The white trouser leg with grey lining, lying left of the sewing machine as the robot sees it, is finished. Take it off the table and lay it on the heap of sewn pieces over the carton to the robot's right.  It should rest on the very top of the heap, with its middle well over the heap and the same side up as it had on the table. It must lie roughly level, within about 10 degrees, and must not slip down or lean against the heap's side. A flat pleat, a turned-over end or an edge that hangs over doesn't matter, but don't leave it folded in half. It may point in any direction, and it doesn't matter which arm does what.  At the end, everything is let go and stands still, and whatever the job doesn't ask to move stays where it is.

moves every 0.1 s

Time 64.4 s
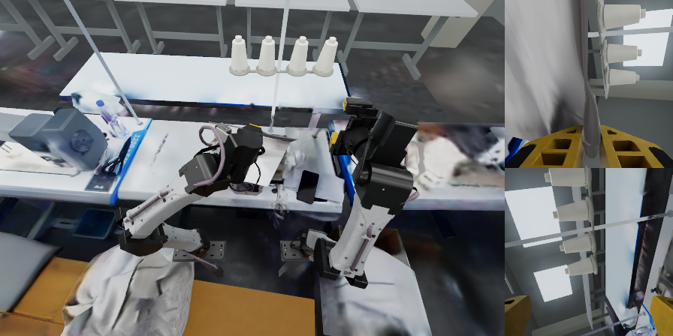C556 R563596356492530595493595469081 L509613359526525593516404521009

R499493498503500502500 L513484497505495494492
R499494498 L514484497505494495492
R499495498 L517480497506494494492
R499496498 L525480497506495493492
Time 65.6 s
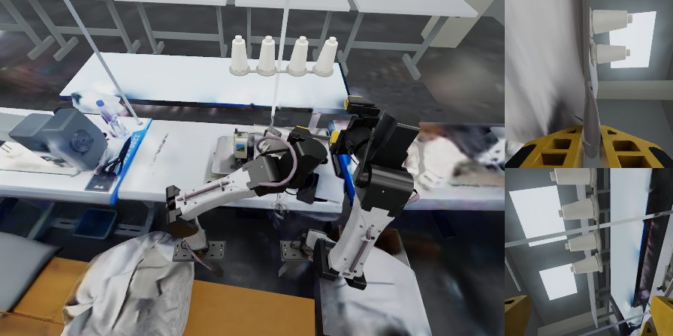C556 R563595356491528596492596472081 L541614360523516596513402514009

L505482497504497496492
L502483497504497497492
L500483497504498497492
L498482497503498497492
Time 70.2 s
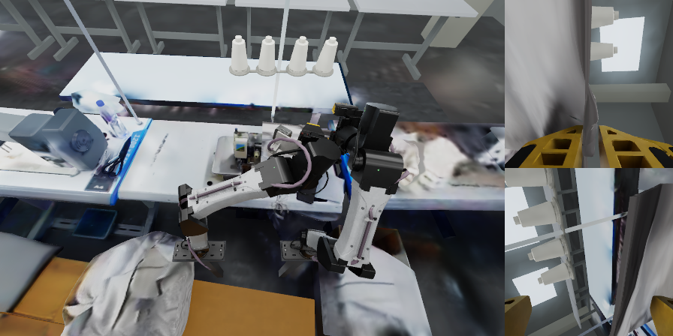C556 R562609363489546588492588453081 L547609359521511597510401509009

R500513501495500500460
R500511500496500500460
R500510500496500500460
R500509501497500500460
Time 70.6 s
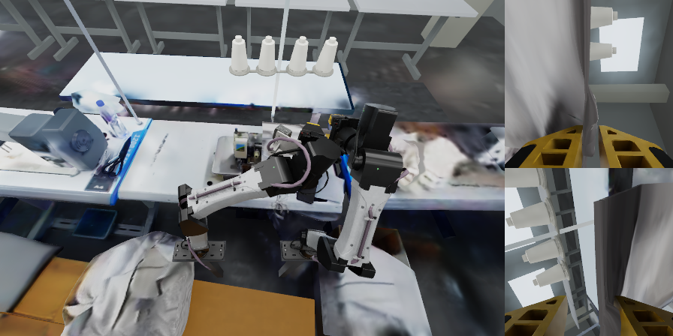C556 R562611363488549587491586450020 L547608359521510597509401509009

R500506502498500500470 L501502500
R501503503499500499492 L502505500
R501503502499501499492 L502505500
R501503502499501499492 L502505500
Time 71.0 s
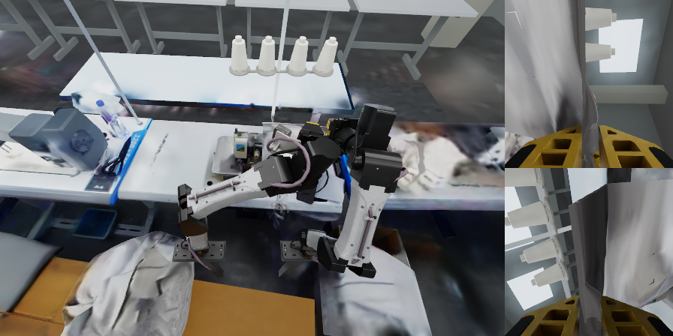C556 R562612363488549586491586450009 L546608359521510597508401509009

R501503502 L502504500
R502503501 L502504500
R502502501 L502504500
R502502500 L502504499
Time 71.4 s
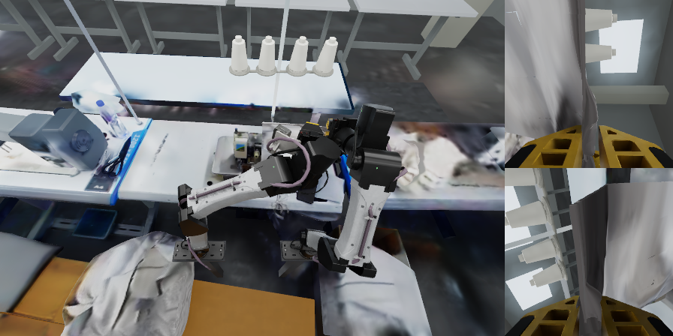C556 R562612363488549586492586450009 L546609360520510597509401509009

R502501500 L501503500
R502500500 L501502499
hold
hold
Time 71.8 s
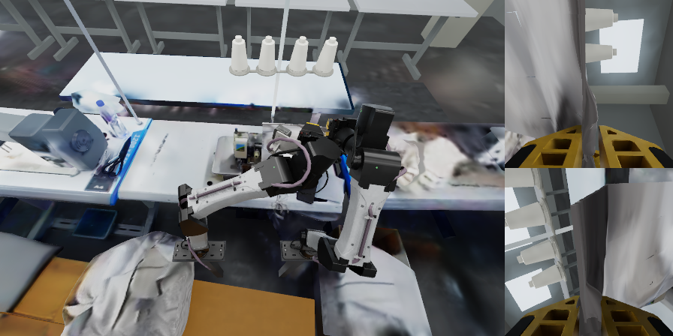C556 R562613363489550586492586449009 L546609360520511597509401509009

hold
hold
hold
hold
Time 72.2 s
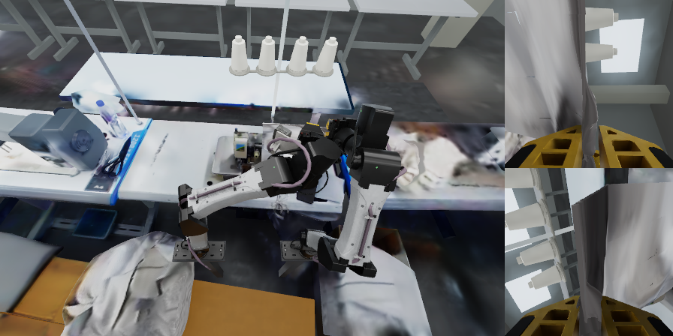C556 R562613363489550586491585449009 L547609360520511597510401509009

R500498500
R500498500
R501498500
R501498500
R500498500
R499498500 L500500500500500500522
R500498500 L500500500500500500522
R500498499 L499499501500500499516
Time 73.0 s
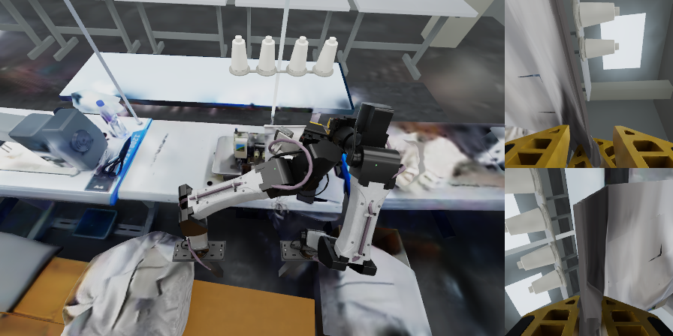C556 R563613365491551586491585449009 L548610358522511597513401509029

R496498495501498502493 L497497504500498497500
R494497495501497502493 L496497504500498497500
R494497495501497501493 L497497504500498497500
R509493489504499498493 L491496501500499497500
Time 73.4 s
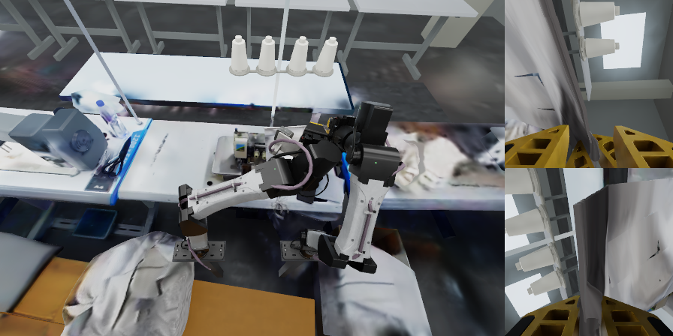C556 R564613365491551586491585449009 L548610358523511597513401509029

R523491485506501495493 L484495498500499497500
R532490482507501492493 L478494496500499497500
R520494487505497493493 L482494496500499497500
R518495490505495492493 L484496496
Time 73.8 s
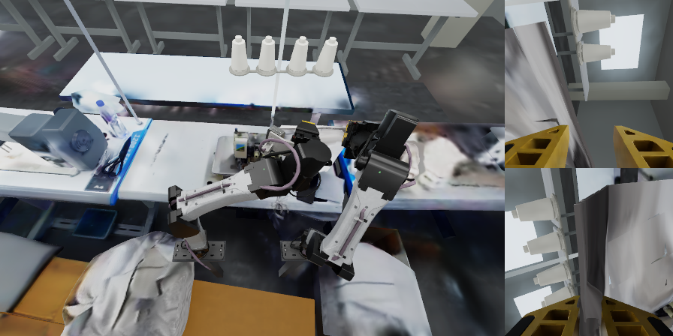C556 R575610360502545589491589455009 L542608357523510597511401508029

R521493489506495492493 L485499495
R528492487507496490493 L483501495
R517494491506493492493 L486500495
R515491491507492491493 L484498494
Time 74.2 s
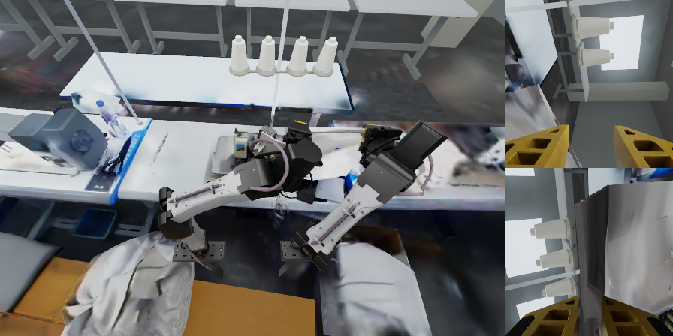C556 R587607354511538592497593462009 L536606355523511597511401508029

R521491491507493491493 L484499493
R530490490508495490493 L482499493
R521492494507494492493 L486499494
R521493493507494492493 L492500497
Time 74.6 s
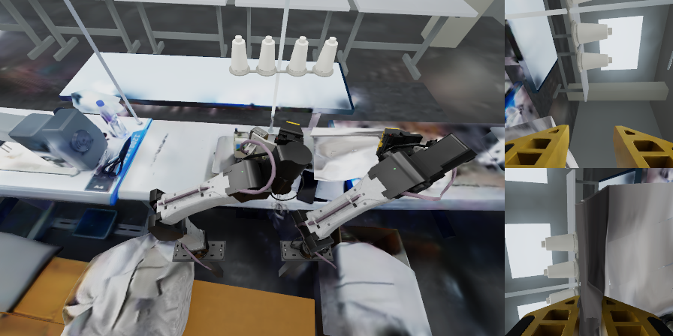C556 R598605350516532594503594467009 L531605353523510597510401508029

R525493490507496492493 L498503498
R532493486507498491493 L502505499
R522494490506497492493 L502505499
R523497490505497493493 L502504500
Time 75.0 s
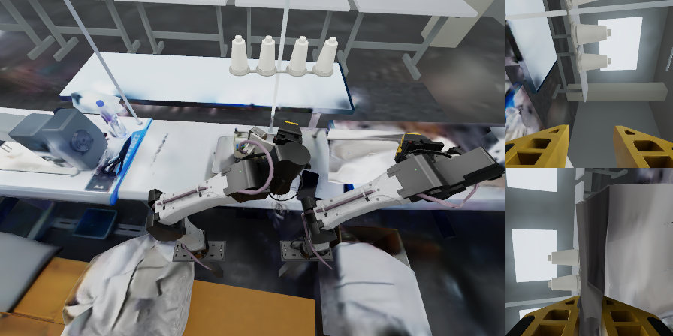C556 R609604346521526594507596472009 L530605353523510597510401508029

R526501488504498494493 L502504500
R534505485503499494493 L502504500
R527505488502499496493 L502504500
R525507488501499496493 L502504500
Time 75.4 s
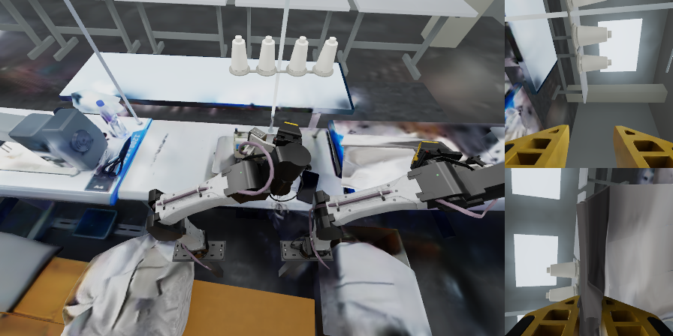C556 R620606341525525594509596472009 L530605353522510597509401508029

R525509486500500496493 L503503500
R531512483500500496493 L503502500
R526511487500500497493 L502501500
R527515488499499497493 L502501501
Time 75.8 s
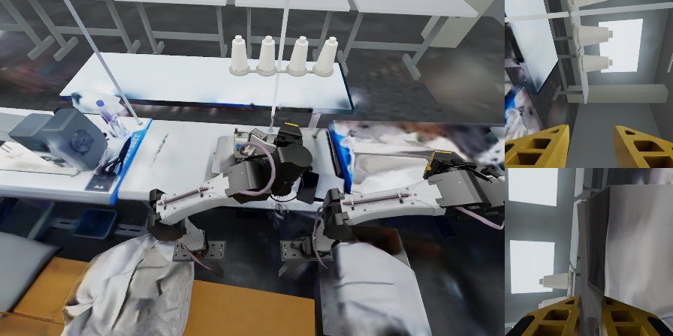C556 R630611336528526592510595470009 L530606353521511597510401509029

R526517487498500497493
R531521485497500498493
R525519488
R523524489496499499493
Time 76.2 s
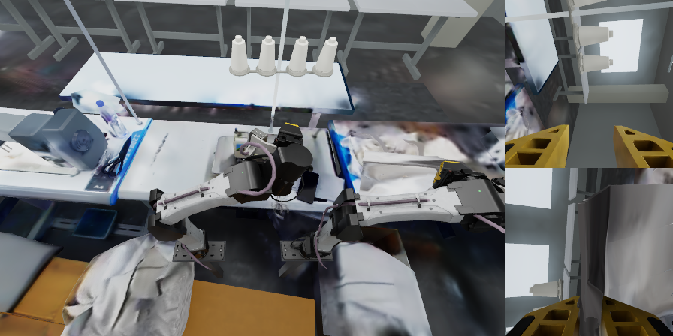C556 R638617332529529591509594467009 L530606353521511597510401509029

R522528489495499499493
R525534488494499500493
R522531490495499501493
R520537491495499503493
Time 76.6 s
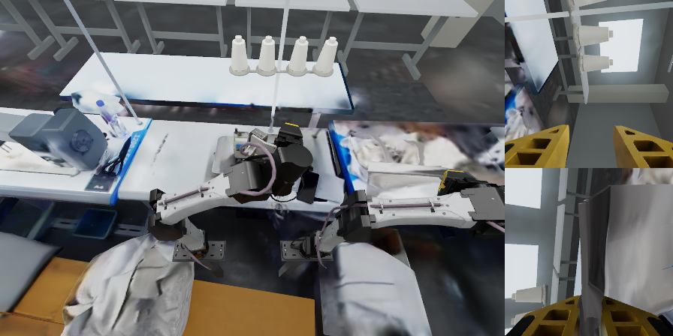C556 R645624329530534589511591461009 L530606353521511597510401509029

R518542492494498504493
R520548491493497504493
R518541492494497504493
R517542492494497504493
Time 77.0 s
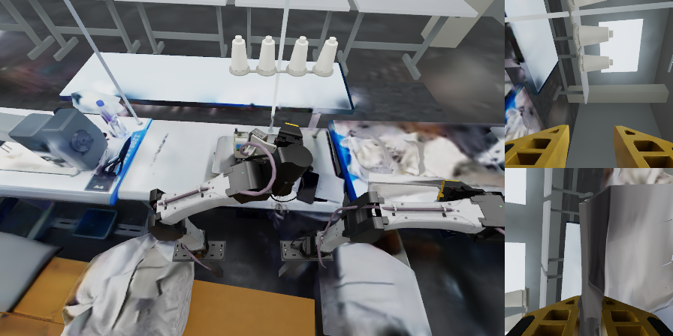C556 R650635327527542587510588454009 L530606353521511597510401509029

R516544492494497504493
R517549492493497504493
R515543493494497504493
R513543492493497505493
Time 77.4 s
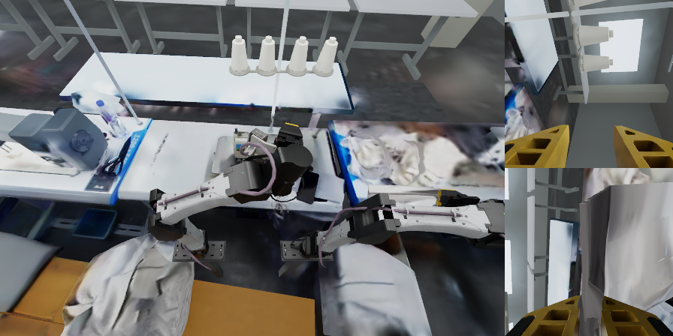C556 R655647325525549583509585447009 L530606353521511597510401509029

R512545491493497504493
R513550489492497505493
R510544491493497505493
R507544487492498505493
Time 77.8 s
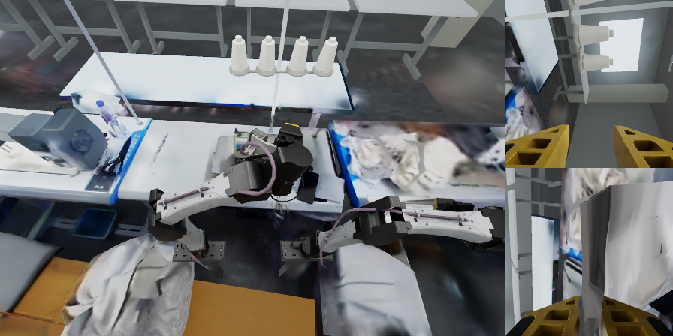C556 R659658323522557579508580440009 L531606353522511597510401509029

R504545483491498505493
R503549478490498506493
R503543482492498506493
R499542478491499505493
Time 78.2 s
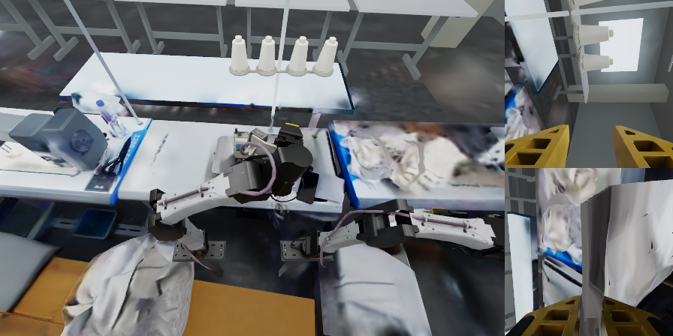C556 R661668317519566573506573432009 L531606353522511597510401509029

R496540473491500505493
R494542467490501506493
R494535473492500505493
R493534472493500505493
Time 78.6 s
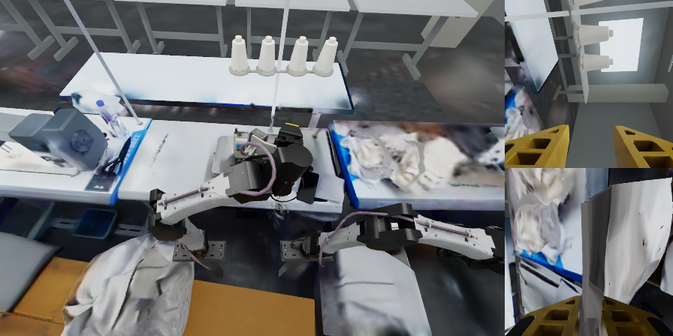C556 R660677308520574565504565424009 L531606353522511597510401509029

R492533469493501505493
R491535463493502506493
R491531470495502506493
R490531470496501506493
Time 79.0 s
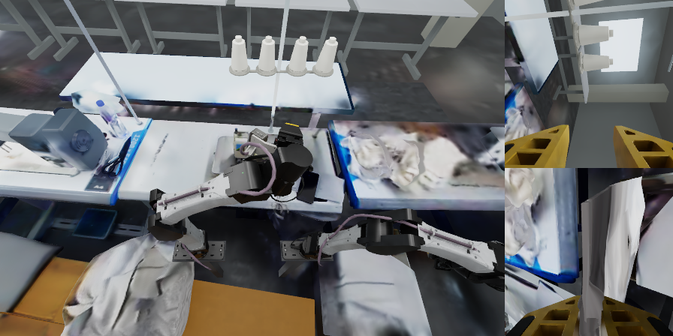C556 R659683297521579558499559419009 L531606353522511597510401509029

R490530468497502506493
R489532463497502506493
R490529471498502506493
R489530472499501505493
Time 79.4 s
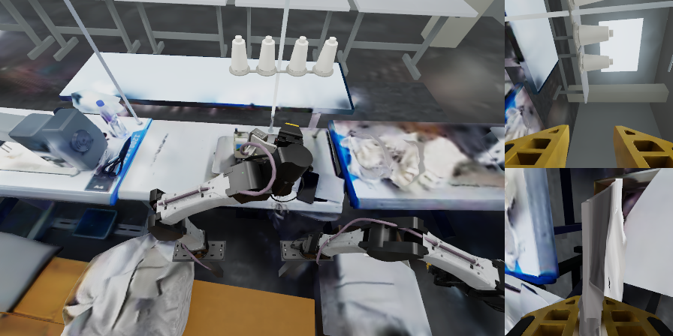C556 R658688285521582553494555417009 L531606353522511597510401509029

R489531471499501505493
R488534465499502506493
R489530473500501506493
R489531474500501506493
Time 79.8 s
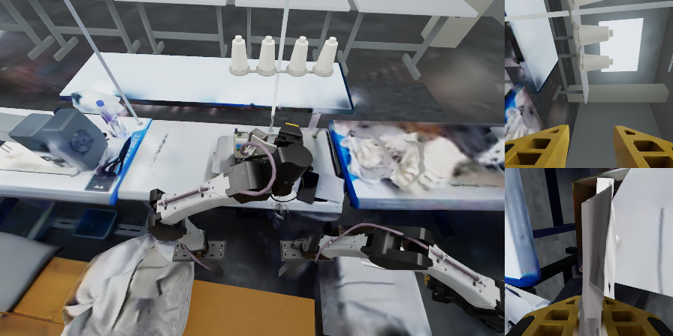C556 R656695275521584550490552415009 L531606353522511597510401509029

R490531473500501505493
R489534467500502505493
R490530473501501505493
R491530475501500505493
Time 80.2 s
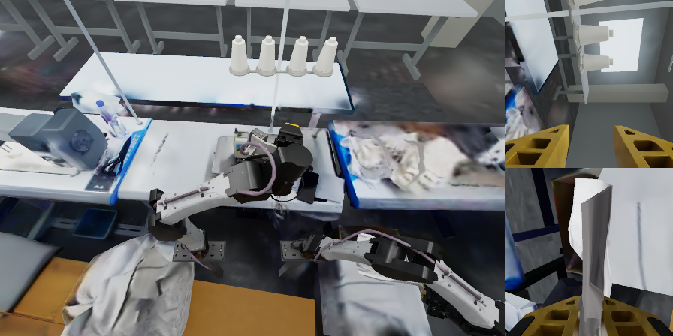C556 R654703265519585548484551416009 L531606353522511597510401509029

R493531474500500504493
R494534469500501504493
R494528474500501503493
R494530476500500503493
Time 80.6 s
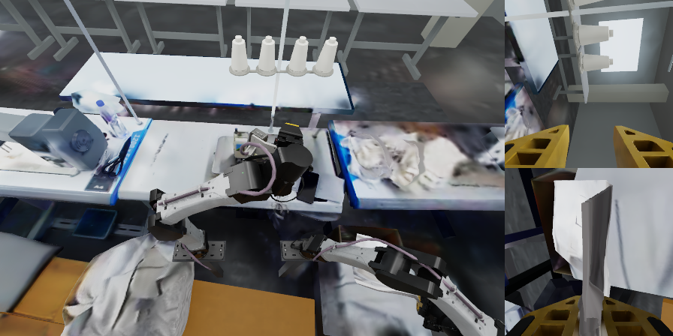C556 R653711256518586547481550416009 L531606353522511597510401509029

R494532476500500503493
R494537472500501504493
R493532478501501504493
R493533479501500504493
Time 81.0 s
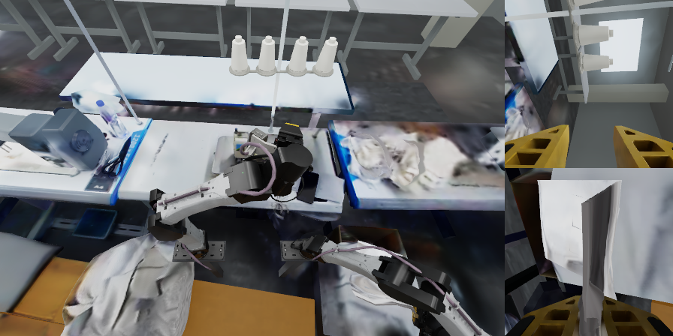C556 R652720248516587546477549416009 L531606353522511597510401509029

R494535479501500503493
R494542477501500504493
R493537483502500504493
R493538486502500504493
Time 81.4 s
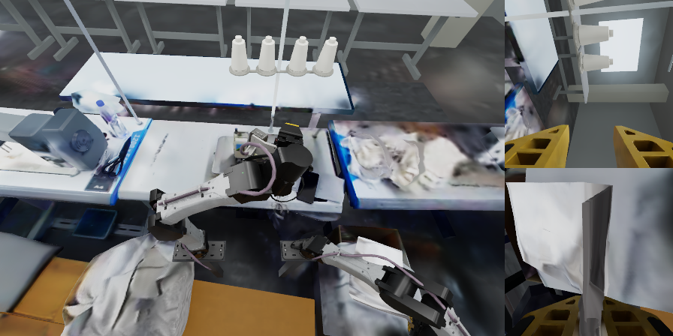C556 R651730241514588545474548416009 L531606353522511597510401509029

R494539485502500504493
R494542482502500504493
R492538486502500504493
R492535490502500504493
